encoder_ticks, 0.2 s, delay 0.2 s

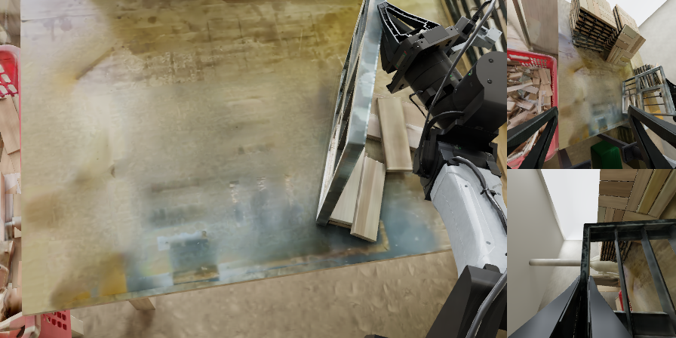R joints -15 85 51 36 -41 92, 448 -233 308, 89 45 2, 1 2 -100, 11. L joints 41 78 97 -82 46 16, 279 309 353, 70 -35 -62, 1 -87 50, 98. Camera -2 4 852, 38 -9 -92, -3 -100 8
1879,3015,2625,2454,1577,3092,11,2512,2937,3151,1112,2574,2231,98

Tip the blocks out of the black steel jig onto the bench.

2030,3013,2730,2221,1678,2946,0,2512,2937,3151,1112,2574,2231,98
